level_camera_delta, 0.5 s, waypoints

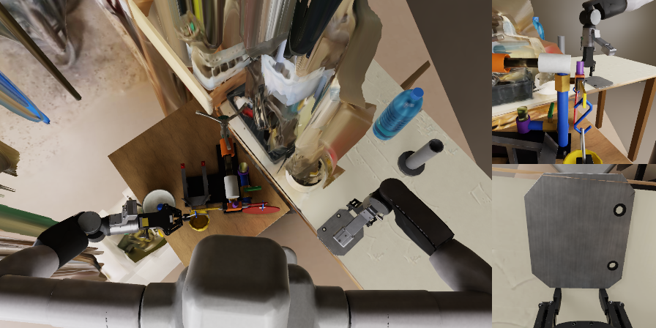R 363 1210 210, 0 100 0, -66 0 75, 48. L -157 1148 192, 96 24 14, 16 -7 -99, 4. Camera 1223, 1 95 30, 100 -1 0

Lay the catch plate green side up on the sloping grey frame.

R488501490499499501499 L500500500500500500496
